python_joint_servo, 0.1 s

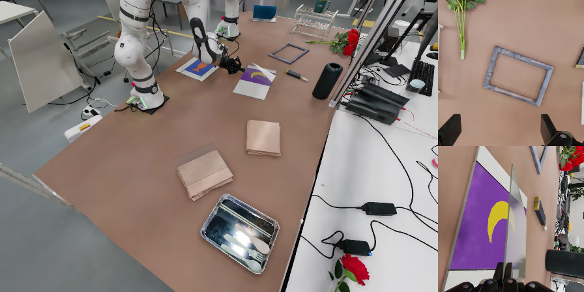R joints 32 26 25 -136 -147 129 70, 383 -38 78, 76 49 -43, 37 21 90, 6. L joints 8 8 -13 -80 2 88 -8, 594 511 484, 1 0 -100, 9 -100 0, 88. Camera 819 -1102 767, -30 51 -80, 87 50 -1
right.servo_j([0.559, 0.461, 0.434, -2.376, -2.568, 2.247, 1.214])
right.gripper.move(0.006)
left.servo_j([0.137, 0.140, -0.223, -1.396, 0.042, 1.535, -0.147])
left.gripper.move(0.088)

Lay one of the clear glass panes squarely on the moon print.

right.servo_j([0.563, 0.504, 0.426, -2.344, -2.554, 2.283, 1.168])
right.gripper.move(0.000)
